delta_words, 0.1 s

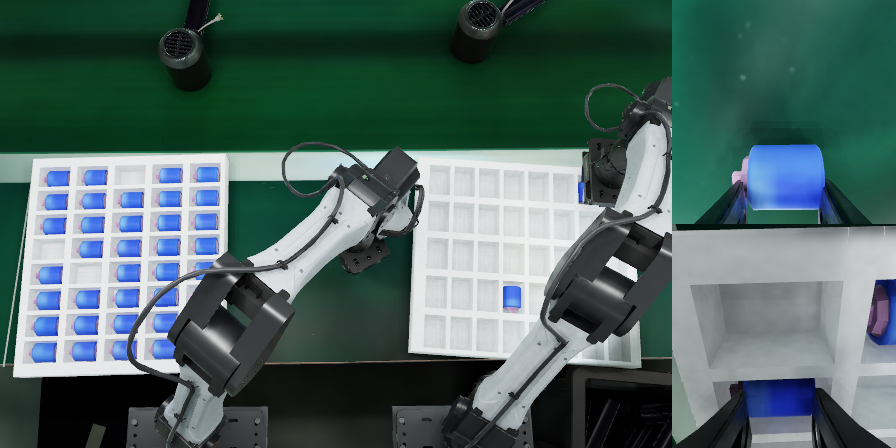R 410 1017 327, -2 100 -1, -6 -1 -100, 33. L 22 1018 228, -5 100 -5, 51 -2 -86, 36. Camera 1060, 0 97 26, 100 0 0

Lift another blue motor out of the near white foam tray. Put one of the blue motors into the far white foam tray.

R right 2 up 34 away 2 tipaway 3 tipright 2 close 11 L right 4 up 47 away 12 tipaway 3 ccw 3 tipright 3 close 12
